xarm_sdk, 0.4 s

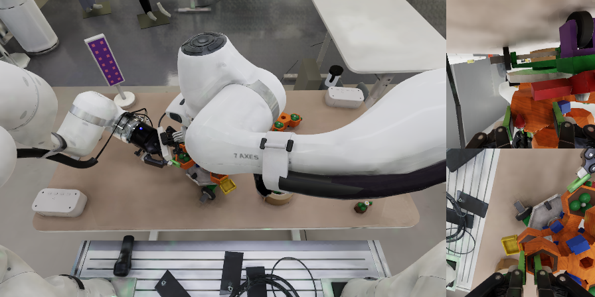R 308 37 186, 1 2 -100, 94 34 1, 13. L 373 136 108, -41 -87 -26, 90 -43 0, 53. Camera -10 -1 721, 56 2 -83, 0 -100 -2
right.set_servo_cartesian([308.0, 36.6, 185.7, 179.4, -0.8, 109.9])
right.set_gripper_position(131)
left.set_servo_cartesian([372.8, 135.7, 107.6, 180.0, 74.9, 64.5])
left.set_gripper_position(519)

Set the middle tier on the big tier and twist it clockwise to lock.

right.set_servo_cartesian([306.5, 36.2, 178.7, 179.7, -1.5, 108.8])
right.set_gripper_position(1)
left.set_servo_cartesian([372.9, 135.8, 107.6, 179.9, 75.0, 64.4])
left.set_gripper_position(129)
